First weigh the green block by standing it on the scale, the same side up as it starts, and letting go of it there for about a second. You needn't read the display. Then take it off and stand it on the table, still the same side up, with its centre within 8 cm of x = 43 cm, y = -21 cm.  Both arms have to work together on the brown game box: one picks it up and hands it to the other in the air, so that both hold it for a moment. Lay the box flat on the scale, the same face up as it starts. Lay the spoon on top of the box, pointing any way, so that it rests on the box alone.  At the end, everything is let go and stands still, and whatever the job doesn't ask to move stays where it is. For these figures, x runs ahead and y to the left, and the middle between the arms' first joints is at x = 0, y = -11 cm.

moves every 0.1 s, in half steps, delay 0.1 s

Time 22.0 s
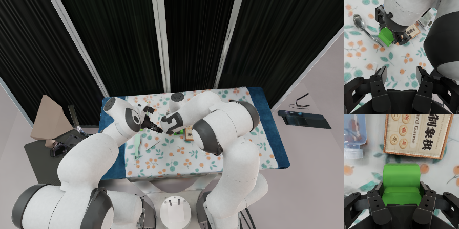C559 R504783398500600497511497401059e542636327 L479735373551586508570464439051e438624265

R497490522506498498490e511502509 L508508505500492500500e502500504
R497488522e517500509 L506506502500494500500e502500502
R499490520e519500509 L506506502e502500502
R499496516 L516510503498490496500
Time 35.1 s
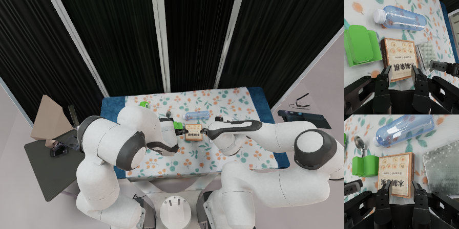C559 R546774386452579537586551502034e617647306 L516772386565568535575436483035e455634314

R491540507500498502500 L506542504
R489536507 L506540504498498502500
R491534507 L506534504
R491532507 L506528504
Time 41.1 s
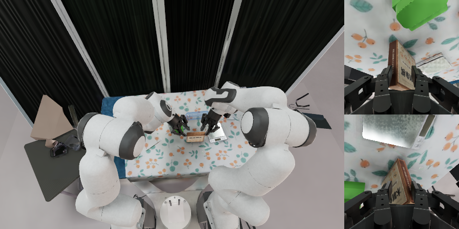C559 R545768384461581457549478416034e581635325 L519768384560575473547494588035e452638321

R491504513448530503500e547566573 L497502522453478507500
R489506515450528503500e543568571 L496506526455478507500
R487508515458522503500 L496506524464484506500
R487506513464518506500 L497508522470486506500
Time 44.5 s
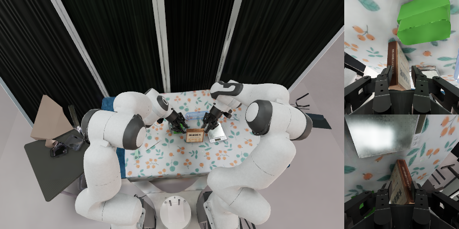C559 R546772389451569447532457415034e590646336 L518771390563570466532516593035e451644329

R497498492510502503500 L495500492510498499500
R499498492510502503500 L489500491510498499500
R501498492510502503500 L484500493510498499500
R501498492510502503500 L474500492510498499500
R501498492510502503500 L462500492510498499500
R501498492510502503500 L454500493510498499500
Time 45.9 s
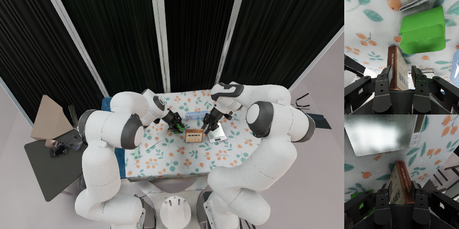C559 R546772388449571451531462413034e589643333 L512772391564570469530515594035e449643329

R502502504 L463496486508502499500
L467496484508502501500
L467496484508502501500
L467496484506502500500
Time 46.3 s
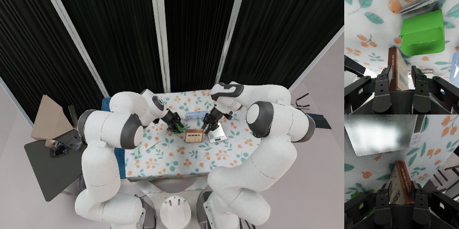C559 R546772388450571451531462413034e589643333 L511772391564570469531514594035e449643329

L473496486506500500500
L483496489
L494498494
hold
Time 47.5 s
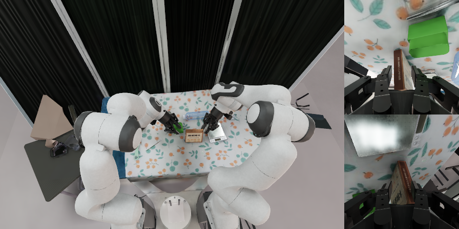C559 R546772389449571451531462413034e589644334 L507770389564572471531511595035e448640326

R502498496 L502504502
R500498496 L502504502
L502502502
L502502504
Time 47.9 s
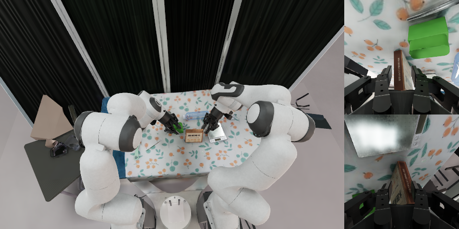C559 R546772388449571451531462413034e589644334 L507771389563572471531511595035e448640326

L502500504
L502500504
L502498504
hold
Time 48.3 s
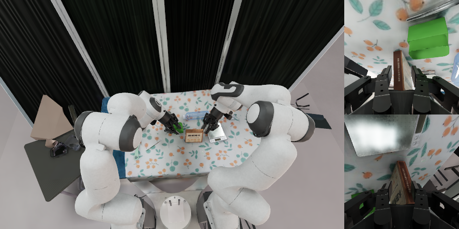C559 R546772388449571450531462413034e589644334 L507771389564572471531511595035e448640326

hold
hold
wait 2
L505498492502492500505
L509496487506484502505
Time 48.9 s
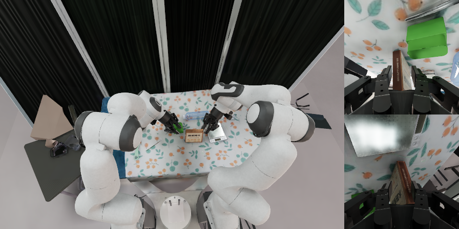C559 R546772388449571450531461413034e589644334 L508771389564571471530511595036e449640326

L514494475512474505518
L517490461515466509514
L521482451517464509523
L522478445519464511514
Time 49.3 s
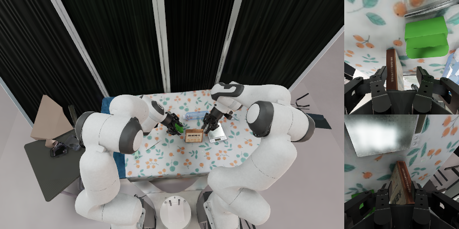C559 R546772388449571450531461413034e589643334 L511772390566573484516507598053e450639323

L535480452515476509512
L547484461510488507500
L550488475506496504500
L547494487
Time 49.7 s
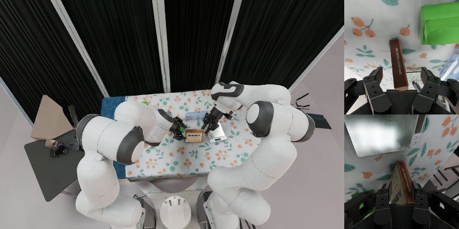C559 R546772388450571450531461413034e589643334 L519771384565576497503502600067e453635317

L528494494502498502493
L516496501502498502493
L506498502
hold
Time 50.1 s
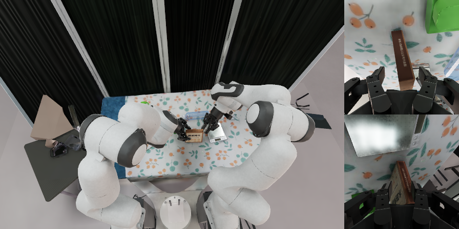C559 R546772388450571450531461413034e589643334 L524770383565576497504500600060e455635316

hold
hold
hold
hold
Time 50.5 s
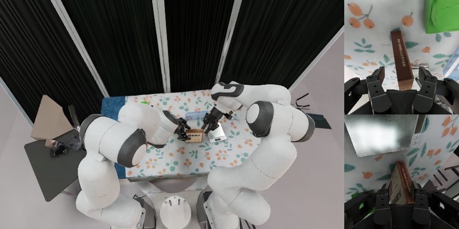C559 R546772388450571450531461413034e589643334 L524770383564577498503500600060e455635316

hold
hold
L498500502500500500460
L498500502500500500460
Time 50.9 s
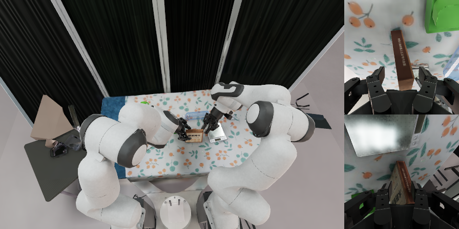C559 R546772388450571450531461413034e589643334 L524770383564577498503500600058e455635316

L498500502500500498460
L498500500500500498460
L498500500500500500463
L498500500500500500473
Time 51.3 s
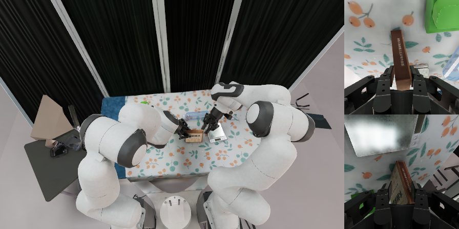C559 R546772388450571450531461413034e589643334 L524770383564577498502500600025e455635316

L498500502500500500479
L498500502500500500480
L498500502500500500480
L498500500500500500481
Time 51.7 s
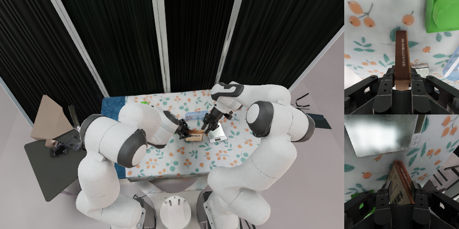C559 R546772388450571450531461413034e589643333 L524770383564577498502500600020e455635316

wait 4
R520500501
R540500501
R550482501508504503500
R556464502514506507500
R546436501523510514510
R532412498531514518510
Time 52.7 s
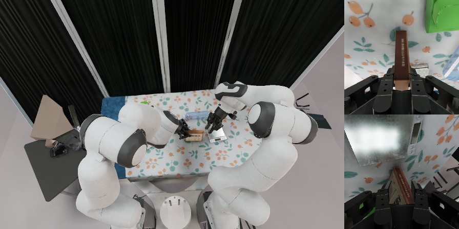C559 R553771389448572454529464411036e589641331 L524770383564577498502500600019e455635316

R514422493525512516506
R513418489529512514504
R513416487531514516500
R507434486525510514500
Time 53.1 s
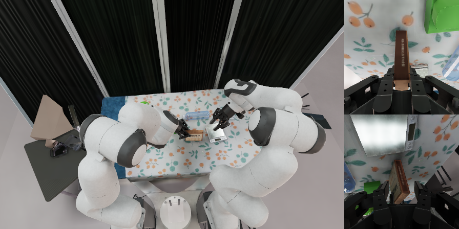C559 R557759390440573468524478405047e585634320 L524770383564577498502501600018e455635316

R515434485527512512500
R515436487527512512500
R513438489525512514500
R509452489519508509500
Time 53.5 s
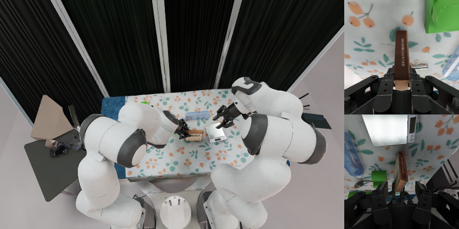C559 R560750389434573481518491402048e577628312 L524770383564577498502501600018e455635316

R507460490517506509508
R502466494517506509508
R502468496515506509505
R504472496513506509500
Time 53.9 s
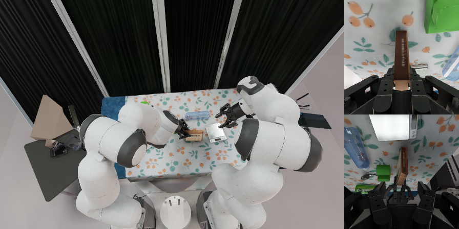C559 R562744388431572489515499401057e570626307 L524770383564577498502501600018e455635316

R506474496513504509500
R506476496513504509500
R504476496511504509500
R504476498511506509500
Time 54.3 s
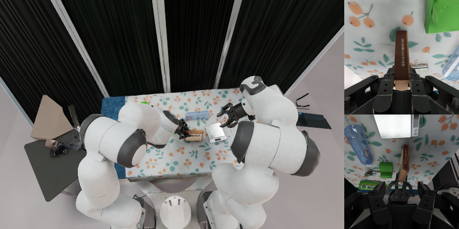C559 R563741388430571493513504401056e567625304 L524770383564577498502501600018e455635316

R502480498510504507500
R500486500508502507500
R498492500508502507500
R496494500506502506500
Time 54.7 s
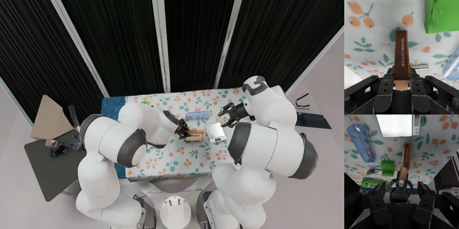C559 R564738388429571496512506401056e565624303 L524770383564577498502501600018e455635316

R498496500506502506500
R498496500506502506500
R500496500504500504500
hold
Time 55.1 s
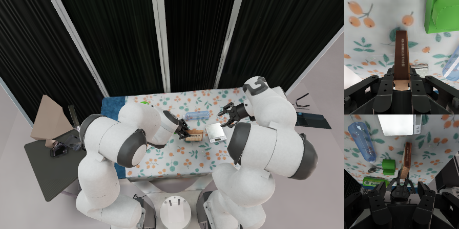C559 R564738388428569498511508401056e565624303 L524770383564577498502501600018e455635316

hold
R498498502
hold
hold
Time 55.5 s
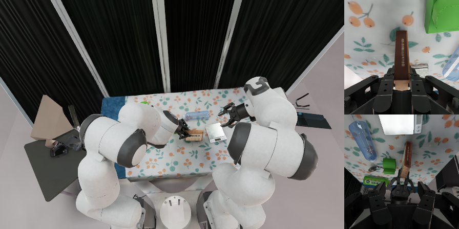C559 R564738387427569498511509401056e564624302 L524770383564577498502501600018e455635316

R502488502504502502500 L500476500
R506476500510506505500 L502454500
R508480501508504503500 L518428503506498502490
R508486497506504500500 L536408506508492503490
R506494494 L544402507510490503490
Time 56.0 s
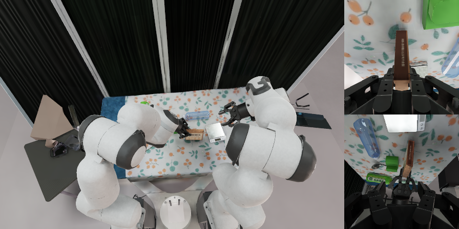C559 R564735388426567502509512401056e563624302 L525767384564577500502498600018e455634314

R502500494 L552402505512488505490
R502502494 L554404506512486507490
R502502496 L550416505510486507490
R488514499 L544426507508486505490
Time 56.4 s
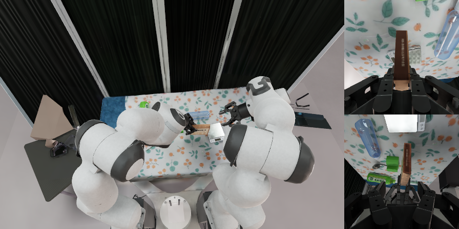C559 R565735388426568502509513401056e562624301 L533755385562578508498491600018e455630306

R472526500 L538436508508488503490
R462536501 L523454510504490500490
R460540505 L513468511500492500490
R465542510 L507478511498494500490
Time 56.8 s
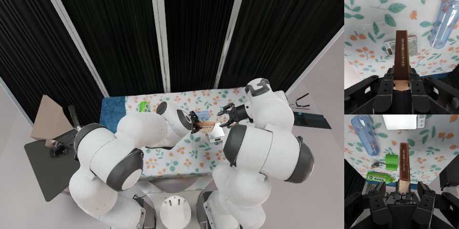C559 R561737387425566503508513401056e561624301 L538748385560579514495486599018e455629301

R471538512 L503482510
R479532513 L505484510
R483528513 L505484508
R483528515 L505484508
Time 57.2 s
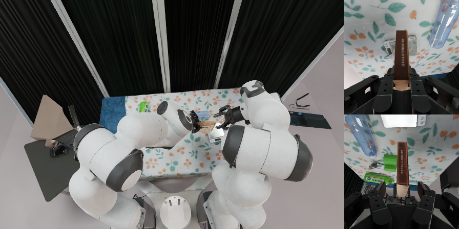C559 R557740386425566502508513401056e561624301 L538747385559579514494487599018e455629301

R483528515 L504486506
R481530515 L502492504
R481530515
R487526515
